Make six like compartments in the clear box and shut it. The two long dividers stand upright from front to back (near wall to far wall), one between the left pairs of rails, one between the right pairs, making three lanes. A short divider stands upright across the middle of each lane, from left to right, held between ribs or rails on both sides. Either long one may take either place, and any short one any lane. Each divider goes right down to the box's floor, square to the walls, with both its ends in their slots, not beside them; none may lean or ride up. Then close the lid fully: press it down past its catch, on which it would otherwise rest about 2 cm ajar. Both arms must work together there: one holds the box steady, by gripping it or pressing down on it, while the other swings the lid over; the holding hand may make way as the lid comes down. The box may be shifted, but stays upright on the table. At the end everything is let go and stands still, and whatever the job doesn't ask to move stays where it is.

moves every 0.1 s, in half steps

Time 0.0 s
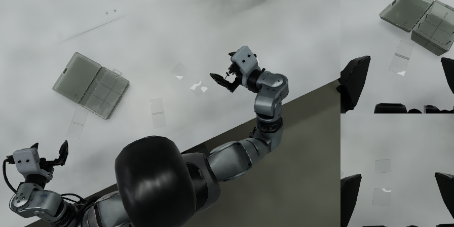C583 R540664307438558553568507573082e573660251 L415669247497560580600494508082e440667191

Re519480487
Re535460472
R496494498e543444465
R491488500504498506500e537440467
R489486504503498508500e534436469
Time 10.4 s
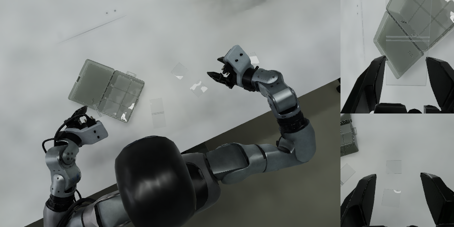C583 R532663304432560542559511580042e582641247 L442673270514571569525565428046e432656193

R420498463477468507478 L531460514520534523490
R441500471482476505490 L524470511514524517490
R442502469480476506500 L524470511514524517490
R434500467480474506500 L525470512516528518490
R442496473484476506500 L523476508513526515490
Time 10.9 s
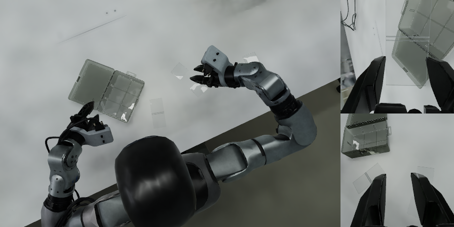C583 R517663298424563519541523588026e579635256 L448667272520564574502575434046e431655194

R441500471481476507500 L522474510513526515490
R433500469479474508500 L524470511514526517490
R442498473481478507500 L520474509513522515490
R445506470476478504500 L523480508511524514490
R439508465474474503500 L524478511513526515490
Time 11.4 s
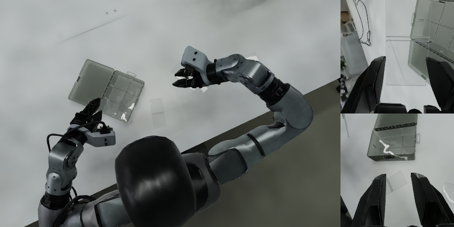C583 R503660293419559497521534592026e573631266 L453661275527559576483581444046e430654196

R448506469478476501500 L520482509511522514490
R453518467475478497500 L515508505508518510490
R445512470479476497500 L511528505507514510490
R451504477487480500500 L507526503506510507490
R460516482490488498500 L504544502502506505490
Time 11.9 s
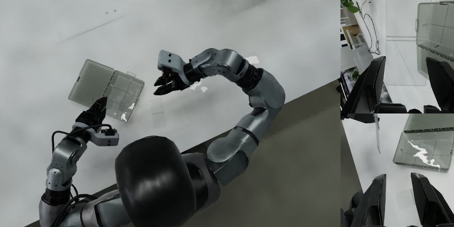C583 R491662285421555473504548587026e562638277 L456664276532556577472583452046e430655197

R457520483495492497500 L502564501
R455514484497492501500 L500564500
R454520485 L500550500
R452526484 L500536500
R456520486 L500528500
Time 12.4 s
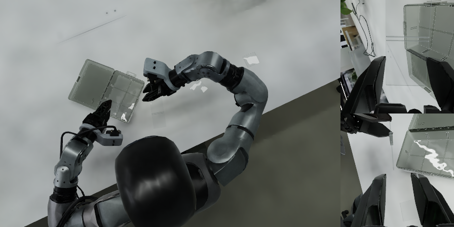C583 R481669282423555469502551586026e555644280 L456675276532556576471583452046e433659195

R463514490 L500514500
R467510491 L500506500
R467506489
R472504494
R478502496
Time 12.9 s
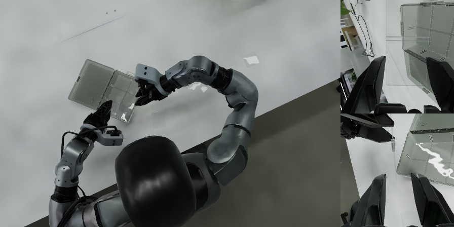C583 R476673279423555469503552586026e550648280 L456677276532556576470582452046e433660195

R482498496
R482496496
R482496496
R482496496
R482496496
